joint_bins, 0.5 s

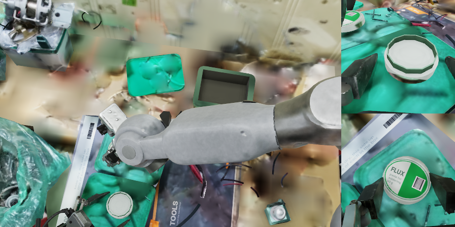R joints 30 84 -86 93 131 -28 41, 434 167 89, 25 28 -93, 75 -67 1, 62. L joints 7 -10 96 -118 -37 -32 -18, 287 155 82, 63 -67 -39, -73 -68 0, 84. Camera 115 16 1010, 42 3 -91, 6 -100 0

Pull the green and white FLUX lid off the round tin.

127 129 127 127 127 129 127 230 114 190 118 88 120 161 172 244
